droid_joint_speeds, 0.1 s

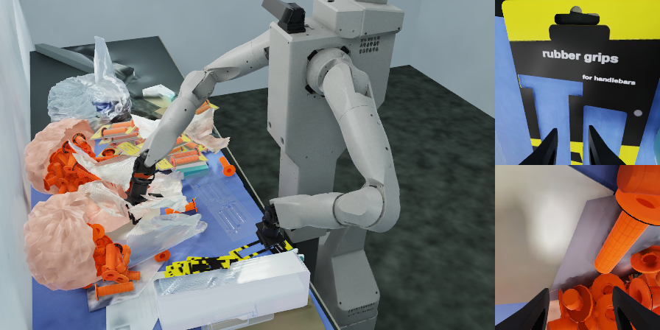R joints -56 -30 84 71 72 32 30, 690 -40 91, 36 28 -89, -18 96 23, 52. L joints 29 68 -88 -119 -61 -10 40, 247 200 31, 6 -28 -96, -17 94 -28, 26. Torso joints -170. Base. Head 0 66. Camera 760 1453 1316, -27 -78 -56, -94 33 0

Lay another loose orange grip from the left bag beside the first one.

[0.00, 0.05, -0.01, 0.00, -0.04, 0.00, 0.09, 0.41, 0.00, 0.00, 0.00, 0.00, 0.00, 0.00, 0.00, 0.70, 0.000, 0.000, 0.000, 0.00, 0.00, 0.00]
